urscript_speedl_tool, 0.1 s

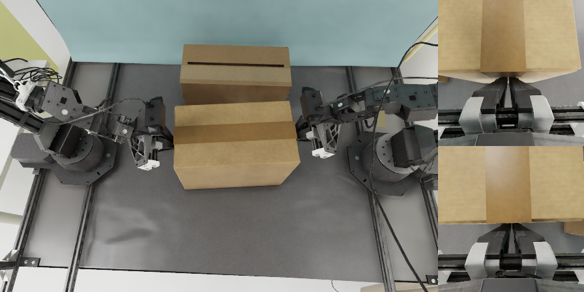R 197 636 282, -58 81 -2, -4 0 100, 0. L -118 637 260, 66 75 4, 6 0 -100, 0. Camera 806, 0 93 37, 100 0 0

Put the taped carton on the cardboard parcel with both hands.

speedl(in_tool([0.046, 0.005, -0.016, -0.07, 0.11, 0.01]), a=5) # right
rq_move(255) # right
speedl(in_tool([0.044, 0.008, -0.016, -0.04, 0.12, -0.02]), a=5) # left
rq_move(255) # left
